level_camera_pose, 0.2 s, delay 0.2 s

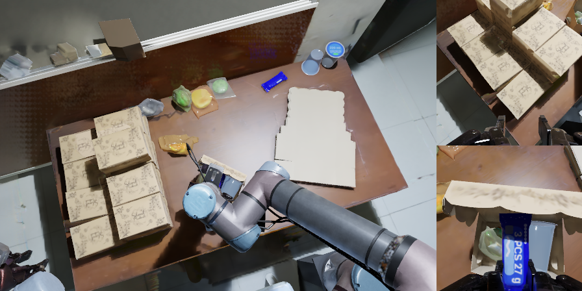R -18 1028 165, 8 97 23, 94 0 -35, 31. L -453 842 -36, 13 96 27, 91 0 -42, 45. Camera 1146, 0 95 30, 100 0 0
R495757291508597523594500465031 L387710241513596527591500458045

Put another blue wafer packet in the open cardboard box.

R496763293508597523594500465031
